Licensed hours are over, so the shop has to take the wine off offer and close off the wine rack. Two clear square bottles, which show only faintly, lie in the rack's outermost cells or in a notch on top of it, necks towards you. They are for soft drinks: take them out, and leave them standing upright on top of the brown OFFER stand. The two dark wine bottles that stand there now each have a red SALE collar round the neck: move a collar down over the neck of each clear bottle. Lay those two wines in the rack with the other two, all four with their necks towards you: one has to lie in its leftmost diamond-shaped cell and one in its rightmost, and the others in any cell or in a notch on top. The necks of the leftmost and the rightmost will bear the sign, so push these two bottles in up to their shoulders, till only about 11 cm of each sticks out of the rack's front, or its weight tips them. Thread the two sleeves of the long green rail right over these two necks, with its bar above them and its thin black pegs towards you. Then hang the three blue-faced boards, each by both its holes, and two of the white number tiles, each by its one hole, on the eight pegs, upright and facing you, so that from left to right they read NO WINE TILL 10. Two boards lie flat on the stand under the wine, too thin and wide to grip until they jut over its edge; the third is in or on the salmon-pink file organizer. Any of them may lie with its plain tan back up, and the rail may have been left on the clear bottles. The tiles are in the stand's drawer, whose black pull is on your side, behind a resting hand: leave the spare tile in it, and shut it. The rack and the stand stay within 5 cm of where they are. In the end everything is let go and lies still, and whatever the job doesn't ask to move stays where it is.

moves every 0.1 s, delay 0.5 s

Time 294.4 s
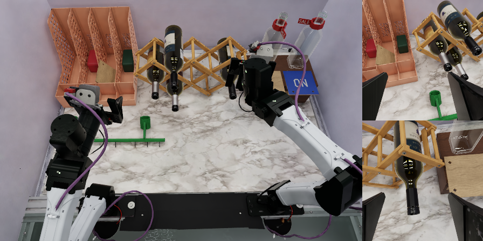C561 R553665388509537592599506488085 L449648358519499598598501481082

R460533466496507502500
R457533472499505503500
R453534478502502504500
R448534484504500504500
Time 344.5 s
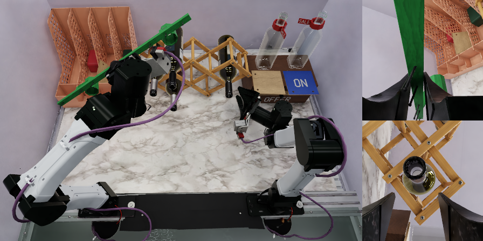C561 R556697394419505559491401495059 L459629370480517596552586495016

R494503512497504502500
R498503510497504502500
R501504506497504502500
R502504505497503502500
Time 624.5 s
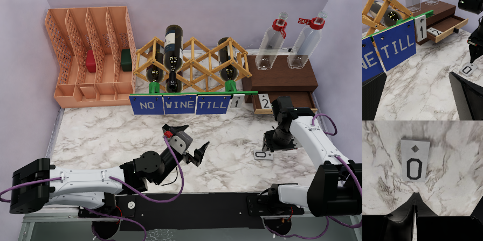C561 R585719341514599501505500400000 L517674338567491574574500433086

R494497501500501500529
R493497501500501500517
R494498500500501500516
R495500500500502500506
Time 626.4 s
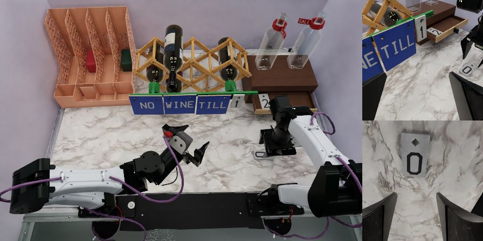C561 R583718341514599501504500400053 L517674338567491574574500433086

R505536497495508501500
R504536500497507501500
R503533503499506502500
R502530502501503502500
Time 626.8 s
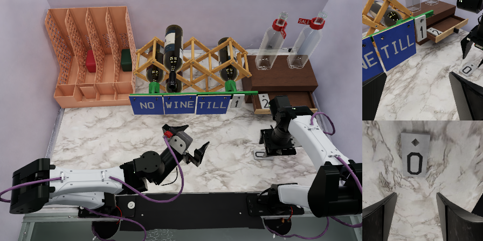C561 R583719340514599499503499400053 L517674338567491574574500433086

R502529501501501502500
R502521505502501501500
R503513510504500500500
R502508510503500500500
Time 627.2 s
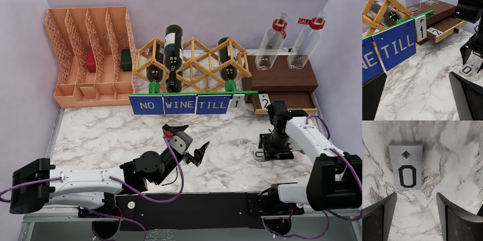C561 R584728340514599495498495400053 L517674338567491574574500433086

R502507509503500500500
R502507509503500500500
R502507509503500500500
R502507509503500500500
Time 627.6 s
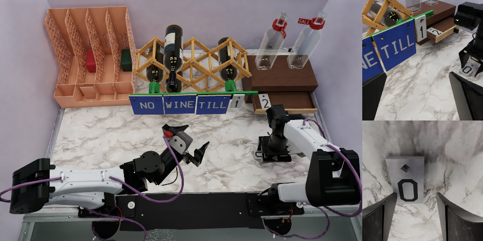C561 R584731340514599496497496400053 L517674338567491574574500433086

R502508508503500500500
R502508508503500500460
R502508508503500500460
R502508505502500500460
R503508500499500500484
R503507498499500500491
R502507501
R502507501
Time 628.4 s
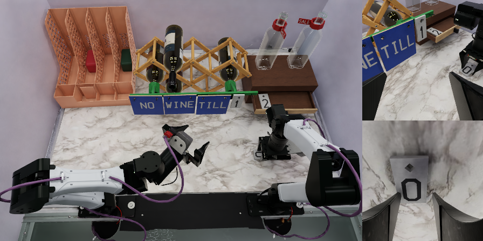C561 R584731342514599500497500400012 L517674338567491574574500433086

R502507501
R503501501
R502495502
R502482502
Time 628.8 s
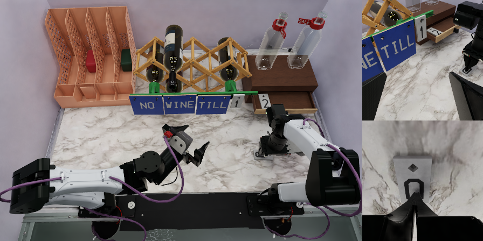C561 R584731342513599499497499400000 L517674338567491574574500433086

R502469502
R502462503
R502461499
R502473493
R502483490496500500500
R502490491496500500500
R502492493
R502492496
R501493498
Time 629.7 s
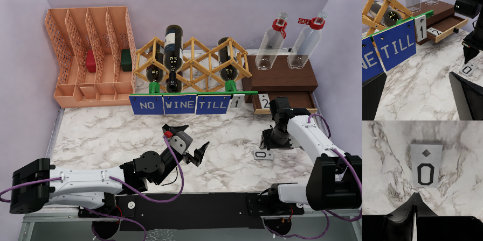C561 R584722345513599503497503400000 L517674338567491574574500433086

R501492498
R501493499
R501493499
R501493499
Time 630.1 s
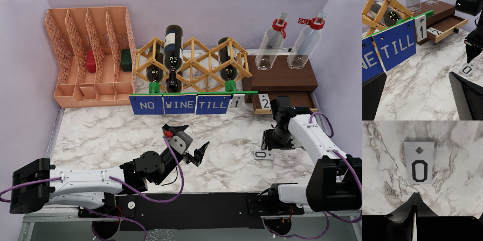C561 R584721343513599499496500400000 L517674338567491574574500433086

R501492499
R501492499
R501493499
R501495499
R501495499
R500495499
R500496499
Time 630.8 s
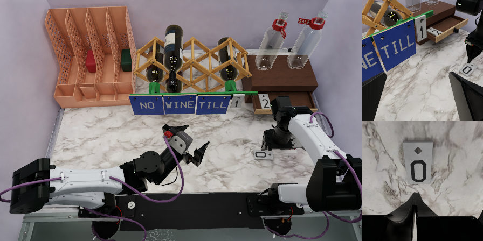C561 R585721343513599499496500400000 L517674338567491574574500433086

R500496499
R500496500
R500497500
R500497500
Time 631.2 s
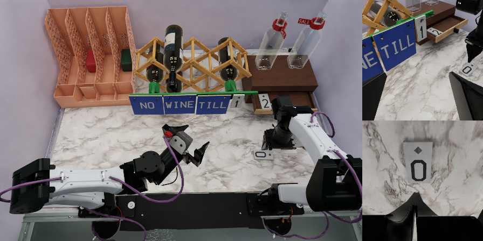C561 R585720343513599499496499400000 L517674338567491574574500433086

R500497500
R500497500
R500497500
R500497500
R500497500
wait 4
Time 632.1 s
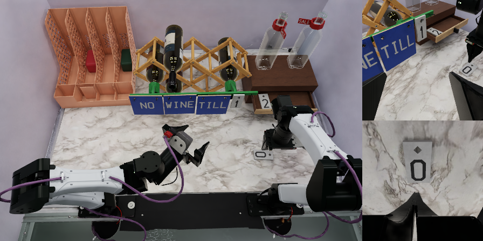C561 R585720343513599499496500400000 L517674338567491574574500433086

R498506497500501498515
R496512495500501496515
R496518494498501494533
R496523493497502492521
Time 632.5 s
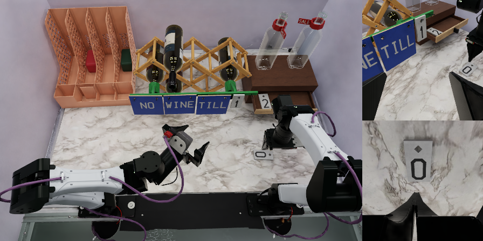C561 R585719343513599499497500400000 L517674338567491574574500433086

R498524494497503492534
R500524496497503492521
R502525497498503493514
R503526497499503494500
R505528496499502496500
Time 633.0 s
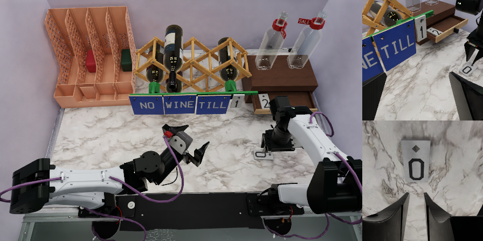C561 R584721341517599499498499400033 L517674338567491574574500433086

R507529496499502497500
R507529497
R506529497
R505519502500500499500
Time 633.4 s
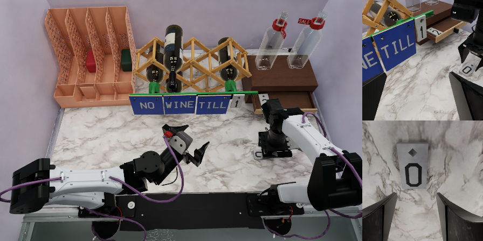C561 R584725341522598497498498400053 L517674338567491574574500433086

R504510506502500499500
R503506505
R502505503
R502506501
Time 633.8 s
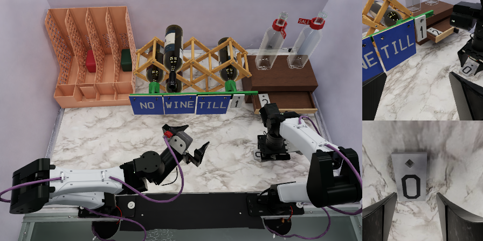C561 R585731341523597497496498400053 L517674338567491574574500433086

R502506500
R502506500
R502506499
R502506499
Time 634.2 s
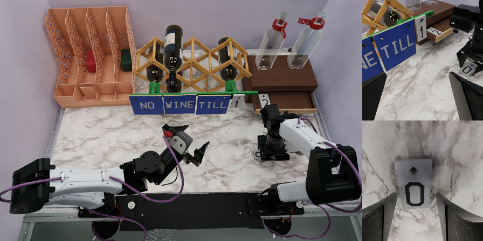C561 R585732342523597499496499400053 L517674338567491574574500433086

R502505499
R502505499
R502506499
R502506499
